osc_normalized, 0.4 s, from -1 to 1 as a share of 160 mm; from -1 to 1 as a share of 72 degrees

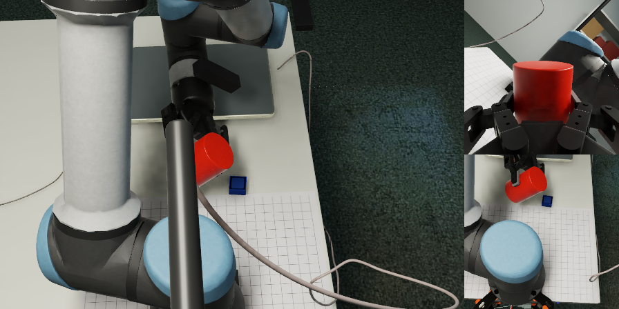R 220 -13 123, -99 -9 -11, -14 71 69, 64. Camera -338 -38 918, 58 -3 -81, -5 -100 0

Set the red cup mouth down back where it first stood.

[-0.075, 0.405, -0.232, -0.442, -0.129, 0.229, 0.45]
